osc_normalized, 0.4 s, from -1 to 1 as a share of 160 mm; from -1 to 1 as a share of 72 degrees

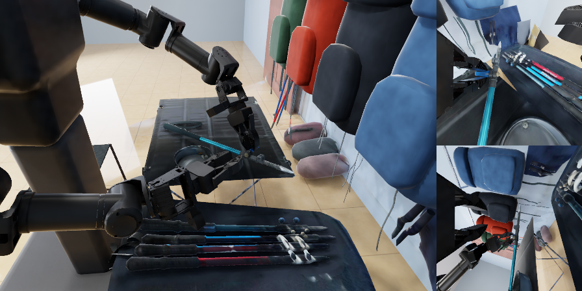R 477 -76 190, 80 61 2, -59 78 -24, 39. L 573 109 96, 34 -50 -80, -55 58 -60, 18. Camera 384 -659 627, 7 83 -56, 100 -8 0

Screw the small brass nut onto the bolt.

[-0.001, 0.001, 0.002, 0.000, 0.000, 0.000, 0.16, -0.006, 0.106, -0.200, 0.045, 0.030, 0.028, 1.00]
